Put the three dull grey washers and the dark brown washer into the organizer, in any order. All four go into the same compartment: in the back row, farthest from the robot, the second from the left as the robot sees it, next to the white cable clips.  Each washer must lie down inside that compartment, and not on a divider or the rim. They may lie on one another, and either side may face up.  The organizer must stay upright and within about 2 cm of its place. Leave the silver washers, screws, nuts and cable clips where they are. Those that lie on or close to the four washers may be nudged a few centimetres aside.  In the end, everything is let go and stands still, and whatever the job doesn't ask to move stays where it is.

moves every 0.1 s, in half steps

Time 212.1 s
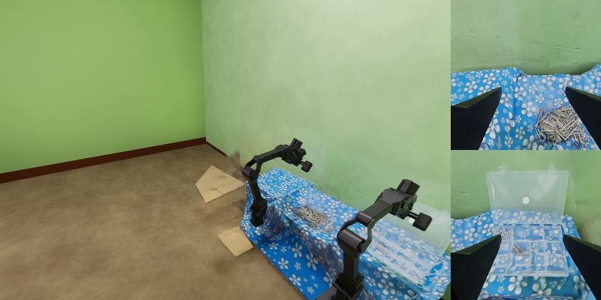C521 R694658442564564542553502415087 L623656563567562541552500415087

R485510510498496501500
R467520520495490505500
R435542540490480507500
R412560554485474510500
R398578567480466513460
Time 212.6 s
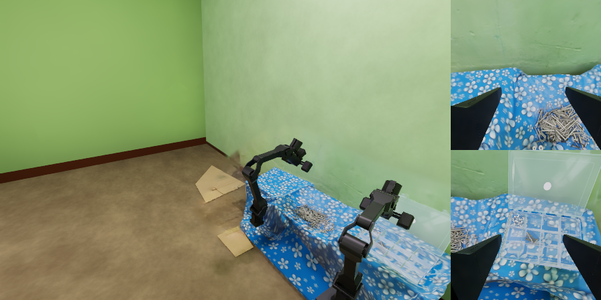C521 R679667451553571546566499425079 L623656563567562541552500415087

R395582570477464514460
R399590571477460516460
R403594570475458516481
R410598570477458516500
R411598571477458516500
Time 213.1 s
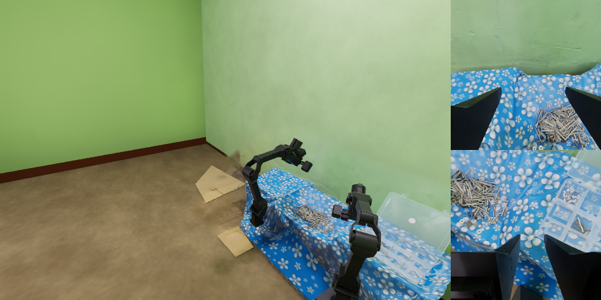C521 R655690468526586544588497453032 L623656563567562541552500415087

R418600568479464515500
R423600567480466513500
R438586557485474510500
R451570547490480507500
R468546531495490503500
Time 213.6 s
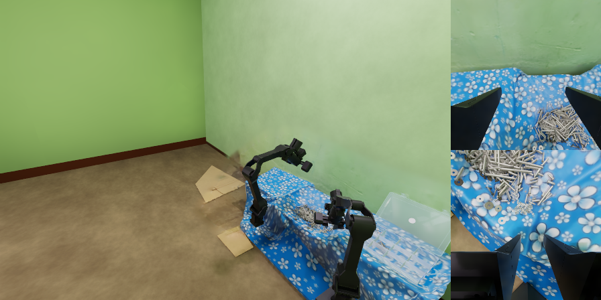C521 R639711482508593535597501475031 L623656563567562541552500415087

R479532523
R491514510
R497504503
hold
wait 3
R490502514495490503490
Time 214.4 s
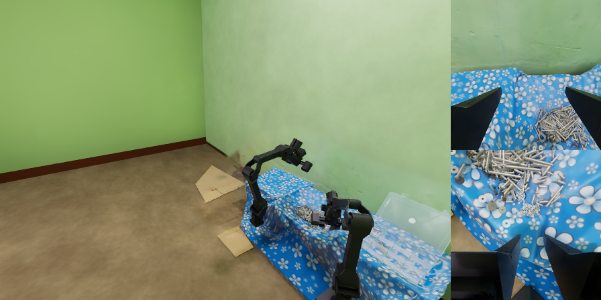C521 R637714484508593535597501475031 L623656563567562541552500415087

R482502526491482504490
R466512555486472506500
R452524574481468507500
R456536569481466507500
R464540552481466507500
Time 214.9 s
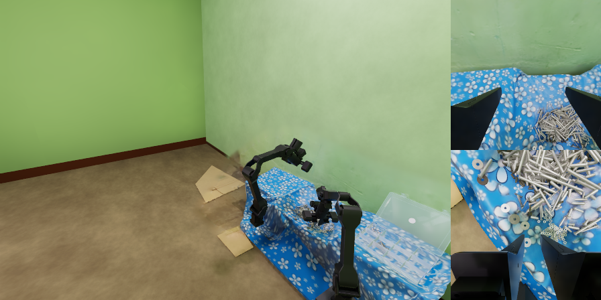C521 R629720498496598522600505500021 L623656563567562541552500415087

R480534534488476505500
R486522521493484502500
R493510509498494501500
R497504503
hold
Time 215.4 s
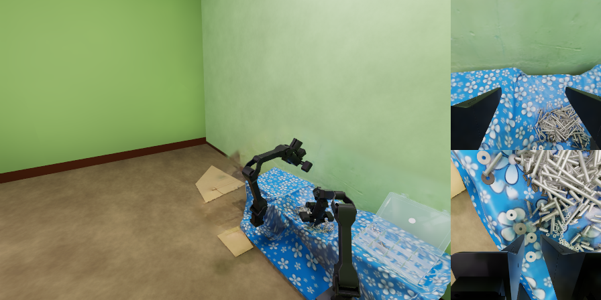C521 R626724502492598516599507510021 L623656563567562541552500415087

hold
R500510500498500501500
R498524499
R500526500
R500520500
R499514498
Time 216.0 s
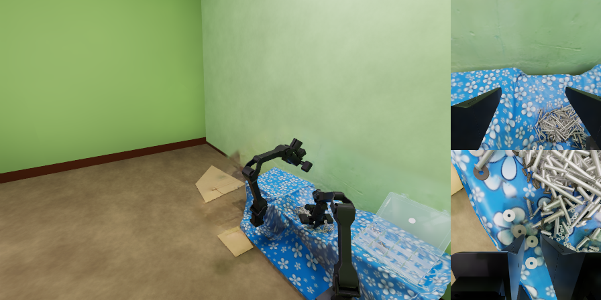C521 R626728502491598515599507509021 L623656563567562541552500415087

R500512500
R501512498
R499514498
R499514496498500501492
R499510496498500501492
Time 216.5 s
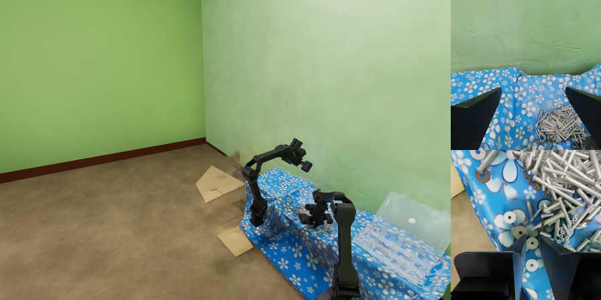C521 R626728502490598517599508510016 L623656563567562541552500415087

R502508494
R502506492
R500508494
R500508494
R500494494
R500482494
R502464494
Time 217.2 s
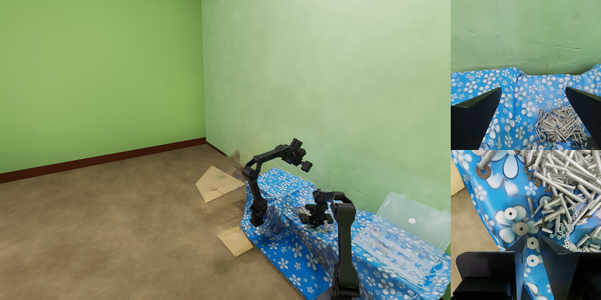C521 R626726501490598515599509509015 L623656563567562541552500415087

R507454491
R505470495
R503490497
R500500500
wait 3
R512486489500500500495
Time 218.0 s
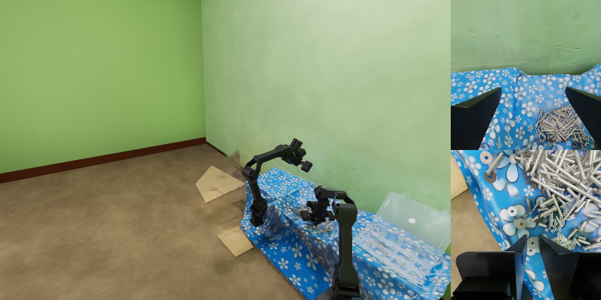C521 R627721500491598515599508509015 L623656563567562541552500415087

R525474476500502500495
R558452456503516497495
R584434445505528495509
R609424437508542494500
R617428438508552492500
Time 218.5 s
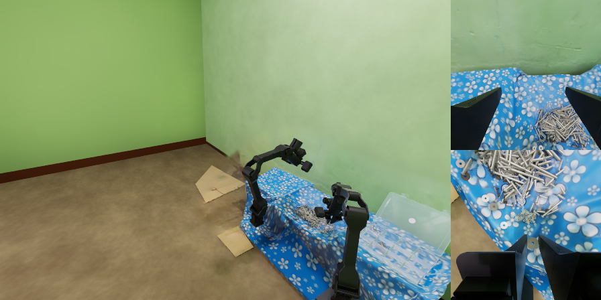C521 R643709490496598519600506493014 L623656563567562541552500415087

R623436441509560490500
R628438443512562489500
R634446446512564489500
R636454445512566489500
R639470448511562491500
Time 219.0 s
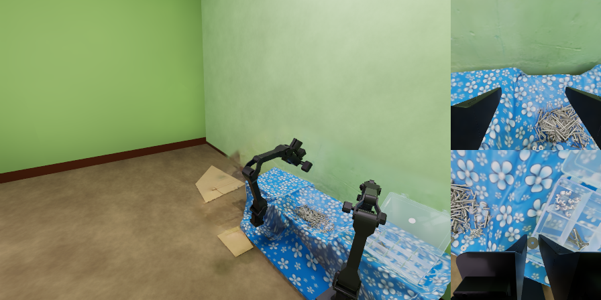C521 R678694474520595524578500437015 L623656563567562541552500415087

R643480451511556491500
R639514458508548492500
R631538464508542494500
R593562481505524497500
R563570491502510499500
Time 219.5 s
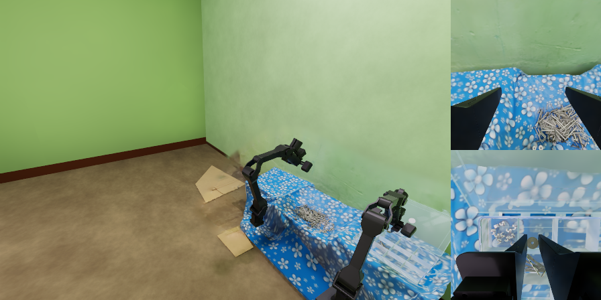C521 R706699466532592521552501415015 L623656563567562541552500415087

R529560500
R514544502
R504520501
R501510502
R500502500500500500514
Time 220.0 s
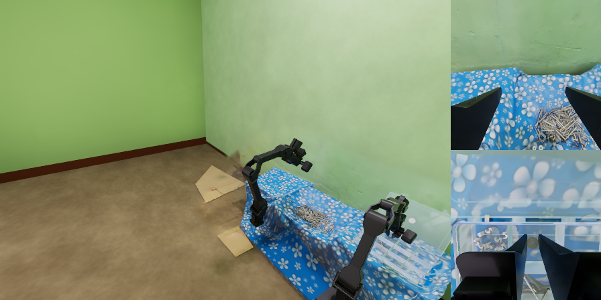C521 R710709466533592521552501415017 L623656563567562541552500415087

R499500502501500498510
hold
hold
hold
hold
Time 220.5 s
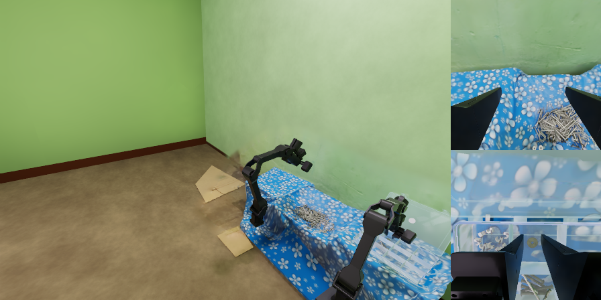C521 R710709466533592521552501415024 L623656563567562541552500415087

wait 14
R494482498
R491462495
R460432501
R433414508
R396432523497498503500
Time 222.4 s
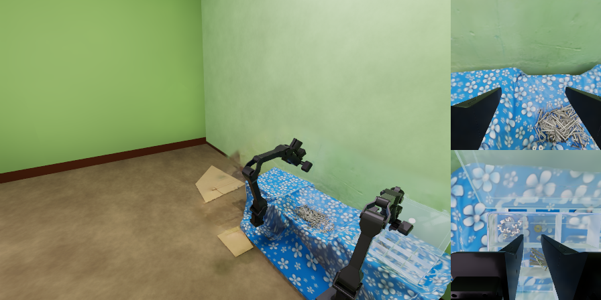C521 R701695467533592521553501415024 L623656563567562541552500415087

R377458532496496505500
R364494540494492507500
R365514543492492506500
R368530548492490508500
R369538550491488510500
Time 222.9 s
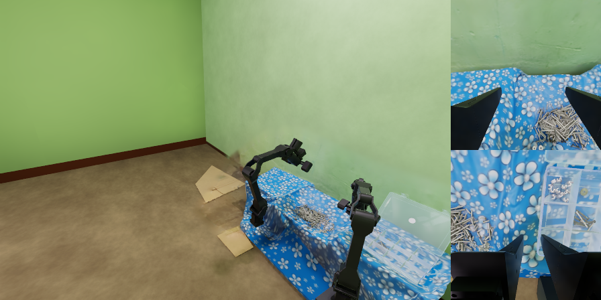C521 R667696478526595518559499419024 L623656563567562541552500415087

R375546554491488510500
R375554554491488510500
R380560556491488510500
R386566557489488509500
R395570562491490510500
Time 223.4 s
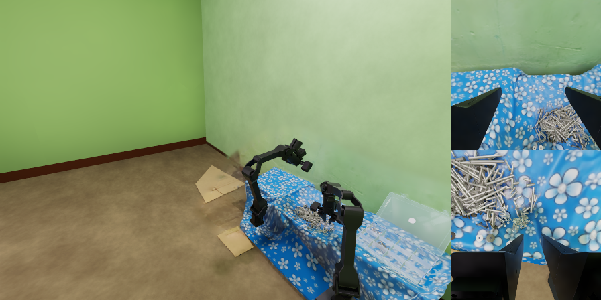C521 R640708491518598512567497426024 L623656563567562541552500415087

R403568562493490509500
R424560555494492507500
R443552548495492505500
R465536534
R477526523
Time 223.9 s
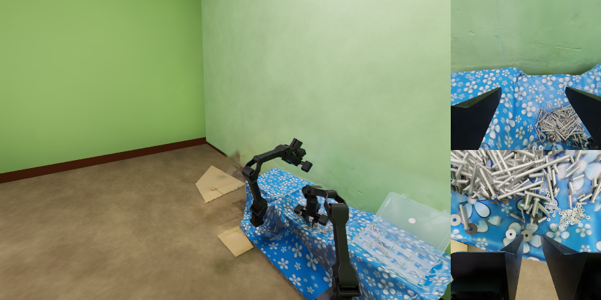C521 R622723503512599508572497431024 L623656563567562541552500415087

R488512511
R497504503
hold
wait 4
R500508500502502499500
R500514500
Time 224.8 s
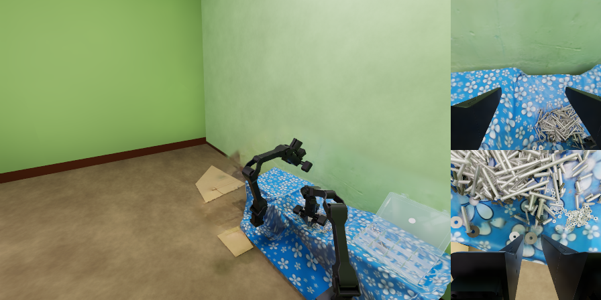C521 R621725504512599509571497430024 L623656563567562541552500415087

R498520499
R498516499
R499516498
R498514499
R500510500
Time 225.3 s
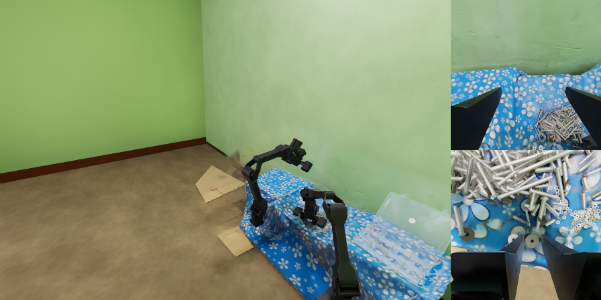C521 R621728504513599510571498430024 L623656563567562541552500415087

R501510498
R499510498501500498492
R501508498501500498492
R501508498
R501508496
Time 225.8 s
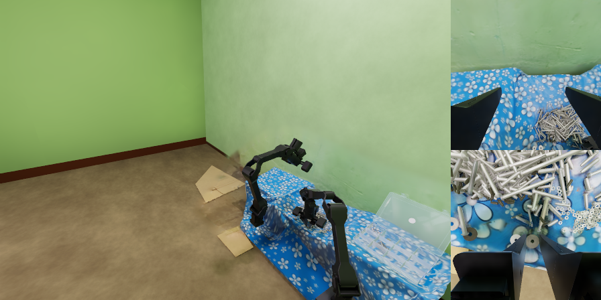C521 R621728505513598512571499430017 L623656563567562541552500415087

R502508494
R501506496
R504496495
R501482496
R504466493
R507456491
R504470493
R501492498
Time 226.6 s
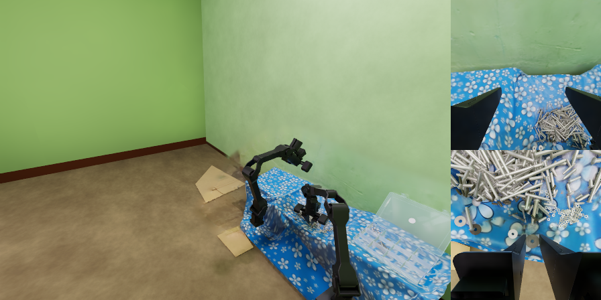C521 R622721503513599510571498429017 L623656563567562541552500415087

hold
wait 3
R510490488498500499495
R520476481500500500495
R547458459501502498495
R570444445503504497509
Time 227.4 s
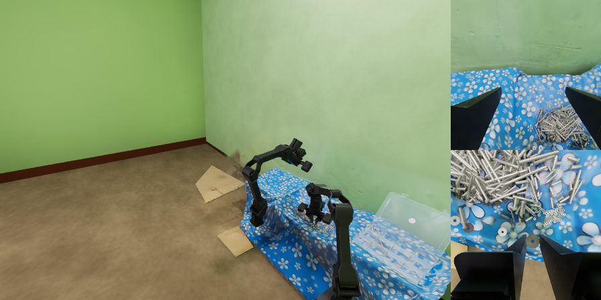C521 R628715498514598511570498429016 L623656563567562541552500415087

R590436438505506495500
R601436437506508493500
R607440437507510491500
R611444440507512491500
R614450441508512492500
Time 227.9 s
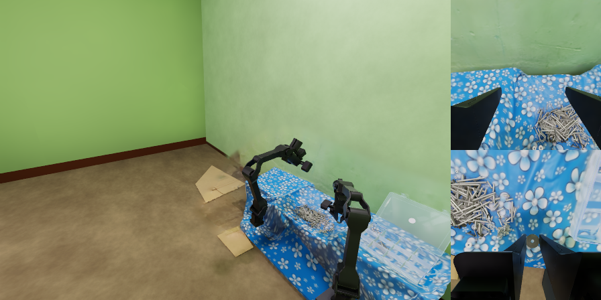C521 R652701485520597515565498424017 L623656563567562541552500415087

R616456441508512492500
R620466444508512492500
R622472445508512492500
R625488448507510491500
R628498451507510491500
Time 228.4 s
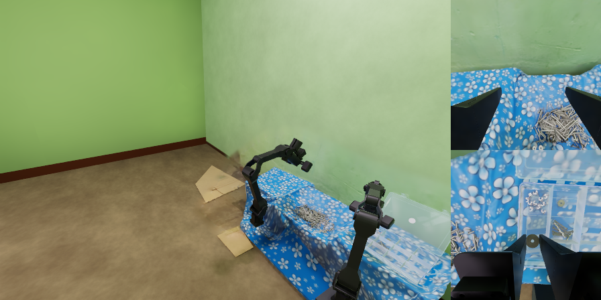C521 R686694470530593519555499416017 L623656563567562541552500415087

R615528460505508495500
R603550467505506497500
R569566482
R544568492
R520552502
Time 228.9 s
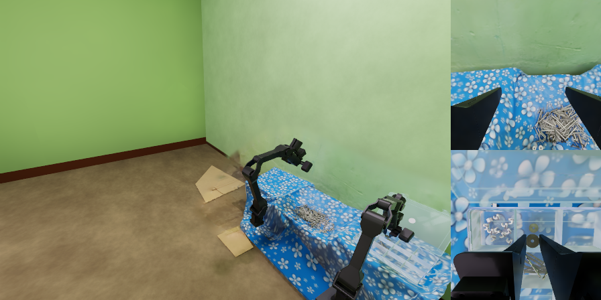C521 R705707464533592521552501414017 L623656563567562541552500415087

R510536501
R504518501
R502510501
R498506499500500500514
R498502501500500500507
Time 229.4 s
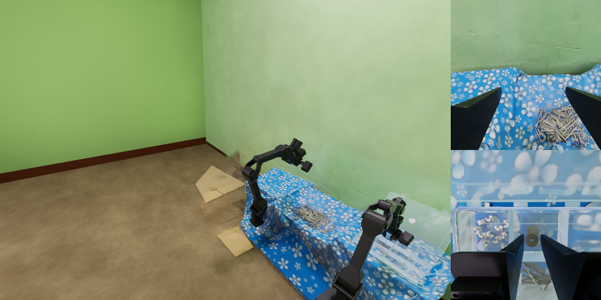C521 R706710464533592521552501414026 L623656563567562541552500415087

hold
R499498502500498500495
hold
hold
hold
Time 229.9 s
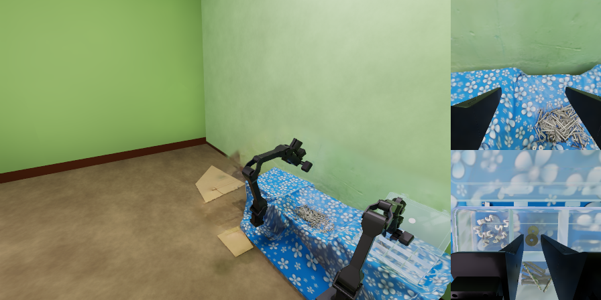C521 R706710464533592521552501415024 L623656563567562541552500415087

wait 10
R496478501
R490462497
R459432507
R431418518
R399430540500494500500
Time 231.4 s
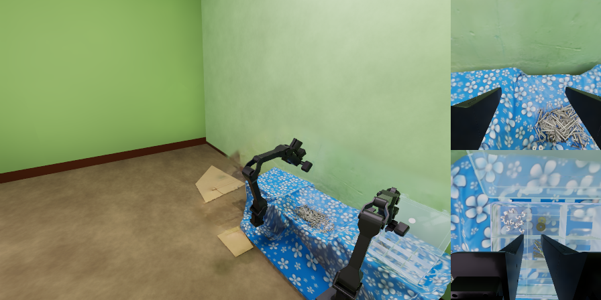C521 R696697467532592521553501415024 L623656563567562541552500415087

R382452550499488504500
R370482561496476507500
R369496565495468509500
R373512568497462510500
R373520568497458512500
